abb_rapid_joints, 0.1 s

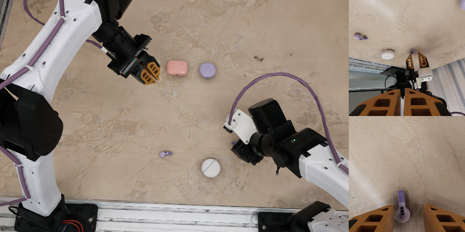R joints 30 73 32 -29 -6 -21, 208 -163 25, 24 26 -93, 78 -62 3, 26. L joints -20 120 114 -92 42 -66, 314 71 181, -32 -59 -74, 77 -62 16, 0. Camera 18 16 802, 31 0 -95, 4 -100 1
T_ROB_R: MoveAbsJ [30.2,72.9,32.1,-28.9,-6.3,-21.0], vmax, fine, tool0;
T_ROB_R: g_MoveTo 25.6;
T_ROB_L: MoveAbsJ [-19.7,119.8,113.9,-92.2,42.3,-65.6], vmax, fine, tool0;
T_ROB_L: g_MoveTo 0.0;

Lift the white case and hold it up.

T_ROB_R: MoveAbsJ [30.0,73.8,30.1,-28.4,-7.5,-21.9], vmax, fine, tool0;
T_ROB_R: g_MoveTo 19.0;
T_ROB_L: MoveAbsJ [-19.7,119.8,113.9,-94.3,42.5,-65.6], vmax, fine, tool0;
